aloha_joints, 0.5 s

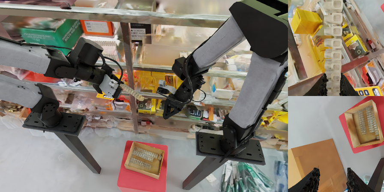R joints 37 101 37 -32 -37 -24, 112 -102 685, -41 43 -81, 72 -39 -57, 34. L joints -44 58 16 -4 8 81, 177 101 762, 39 -59 -71, -62 40 -68, 16. Camera -243 -64 1243, 61 10 -78, 16 -99 0
[-0.772, 1.014, 0.286, -0.062, 0.131, 1.417, 0.17, 0.641, 1.761, 0.654, -0.551, -0.638, -0.413, 0.36]

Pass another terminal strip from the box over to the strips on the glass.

[-0.525, 0.642, 0.247, -0.313, 0.147, 1.463, 0.00, 0.837, 1.922, 0.538, -0.091, -0.466, -0.275, 0.36]
